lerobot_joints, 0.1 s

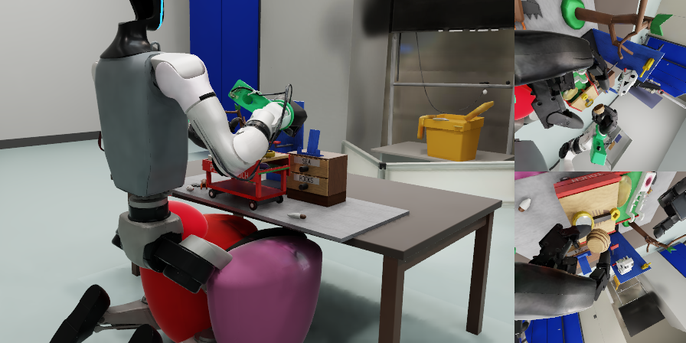R joints -12 -30 16 -22 -22 14 12, 311 -57 202, 21 63 -75, 75 38 54, 45, tips 2 59 134, -1 114 128, -42 41 60. L joints -10 28 9 -1 -49 47 -26, 304 112 228, -6 -93 37, -96 15 23, 72, tips -2 -44 132, -6 -128 128, -42 -40 59. Camera -521 -933 352, 66 72 -20, 74 -67 0
{"right_j1.pos": -12.3, "right_j2.pos": -30.2, "right_j3.pos": 15.5, "right_j4.pos": -21.5, "right_j5.pos": -22.0, "right_j6.pos": 14.4, "right_j7.pos": 12.3, "right_grip.pos": 48, "right_thumb_x.pos": 1.7, "right_thumb_y.pos": 59.2, "right_thumb_z.pos": 134.2, "right_index_x.pos": -1.4, "right_index_y.pos": 113.6, "right_index_z.pos": 127.6, "right_middle_x.pos": -42.2, "right_middle_y.pos": 41.3, "right_middle_z.pos": 59.7, "left_j1.pos": -10.3, "left_j2.pos": 28.3, "left_j3.pos": 9.1, "left_j4.pos": -0.6, "left_j5.pos": -48.7, "left_j6.pos": 47.4, "left_j7.pos": -26.1, "left_grip.pos": 76, "left_thumb_x.pos": -2.3, "left_thumb_y.pos": -44.1, "left_thumb_z.pos": 132.4, "left_index_x.pos": -6.4, "left_index_y.pos": -127.7, "left_index_z.pos": 128.3, "left_middle_x.pos": -42.3, "left_middle_y.pos": -40.4, "left_middle_z.pos": 59.0}

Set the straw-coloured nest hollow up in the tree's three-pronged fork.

{"right_j1.pos": -14.2, "right_j2.pos": -25.8, "right_j3.pos": 17.5, "right_j4.pos": -18.9, "right_j5.pos": -20.0, "right_j6.pos": 8.9, "right_j7.pos": 9.4, "right_grip.pos": 0, "right_thumb_x.pos": 1.7, "right_thumb_y.pos": 59.2, "right_thumb_z.pos": 134.2, "right_index_x.pos": -1.5, "right_index_y.pos": 113.9, "right_index_z.pos": 127.6, "right_middle_x.pos": -42.2, "right_middle_y.pos": 41.3, "right_middle_z.pos": 59.7, "left_j1.pos": -10.6, "left_j2.pos": 28.5, "left_j3.pos": 9.5, "left_j4.pos": -0.8, "left_j5.pos": -49.0, "left_j6.pos": 47.6, "left_j7.pos": -26.0, "left_grip.pos": 72, "left_thumb_x.pos": -2.5, "left_thumb_y.pos": -43.5, "left_thumb_z.pos": 132.3, "left_index_x.pos": -6.5, "left_index_y.pos": -128.3, "left_index_z.pos": 128.2, "left_middle_x.pos": -42.3, "left_middle_y.pos": -40.4, "left_middle_z.pos": 59.0}
